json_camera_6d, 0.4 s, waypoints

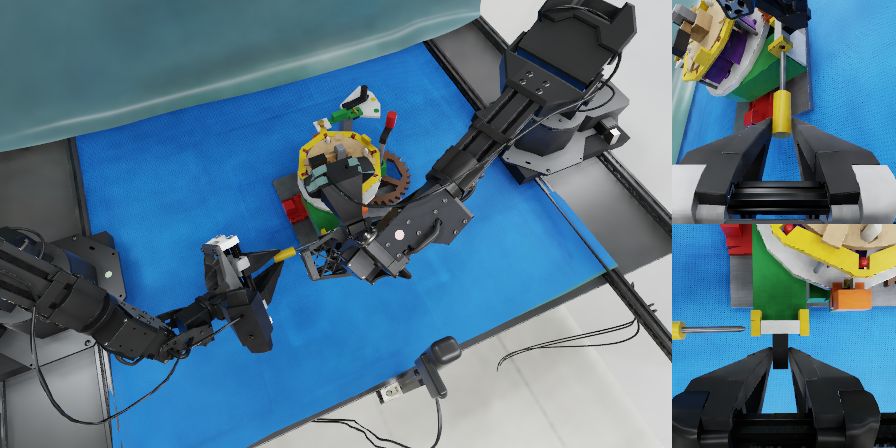R 10 31 616, -20 -1 98, 91 -36 19, 11. L -97 56 608, 62 -44 66, 28 90 34, 13. Camera 646, 2 -46 -89
{"right": {"position": [0.010, 0.031, 0.616], "rotation": [-0.353, -0.932, -0.081, 0.914, -0.362, 0.185], "gripper": 0.011}, "left": {"position": [-0.097, 0.056, 0.608], "rotation": [0.738, 0.027, -0.675, 0.277, 0.899, 0.340], "gripper": 0.013}}

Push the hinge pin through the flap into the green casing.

{"right": {"position": [0.011, 0.031, 0.616], "rotation": [-0.352, -0.933, -0.080, 0.914, -0.361, 0.187], "gripper": 0.000}, "left": {"position": [-0.089, 0.052, 0.612], "rotation": [0.732, 0.034, -0.680, 0.277, 0.898, 0.343], "gripper": 0.000}}
